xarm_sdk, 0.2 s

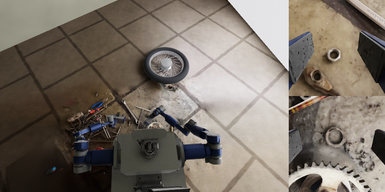R 420 -33 78, 15 21 -97, 77 -64 -1, 86. L 501 246 67, 62 -14 -77, -22 -98 0, 54. Camera -140 31 1600, 49 -3 -87, -6 -100 0
right.set_servo_cartesian([419.9, -33.1, 78.0, -179.2, -14.9, 49.8])
right.set_gripper_position(850)
left.set_servo_cartesian([501.0, 245.8, 66.5, -179.9, -39.8, -12.6])
left.set_gripper_position(532)

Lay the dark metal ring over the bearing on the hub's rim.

right.set_servo_cartesian([419.0, -23.8, 80.1, -179.5, -15.2, 49.7])
left.set_gripper_position(535)
